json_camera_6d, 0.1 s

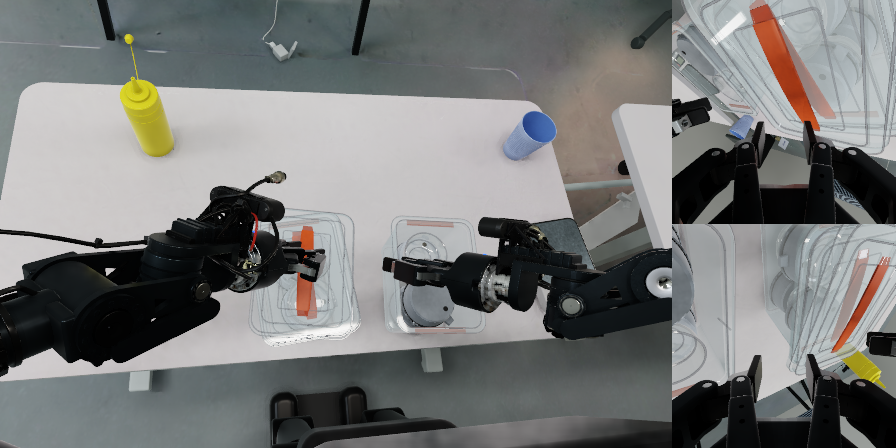R 98 63 699, -67 -10 74, -74 -5 -68, 41. L -44 43 679, 46 -2 89, -86 -28 43, 40. Camera 851, 17 -35 -92
{"right": {"position": [0.098, 0.063, 0.699], "rotation": [-0.106, 0.993, 0.042, -0.736, -0.050, -0.676], "gripper": 0.041}, "left": {"position": [-0.044, 0.043, 0.679], "rotation": [-0.242, 0.960, 0.142, -0.856, -0.280, 0.434], "gripper": 0.040}}

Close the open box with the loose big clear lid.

{"right": {"position": [0.081, 0.064, 0.696], "rotation": [-0.103, 0.994, 0.042, -0.735, -0.047, -0.677], "gripper": 0.040}, "left": {"position": [-0.069, 0.044, 0.675], "rotation": [-0.201, 0.973, 0.114, -0.873, -0.231, 0.429], "gripper": 0.040}}
